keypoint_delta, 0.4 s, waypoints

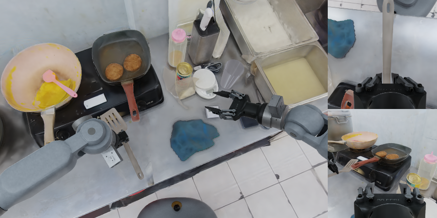R 167 785 334, -77 45 44, 50 1 87, 61. L -152 917 212, 15 97 18, -83 22 -52, 24. Camera 1064, 0 93 36, 100 0 0

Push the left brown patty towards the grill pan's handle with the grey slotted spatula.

R500500500503500504498500497 L522571463484490539450506501
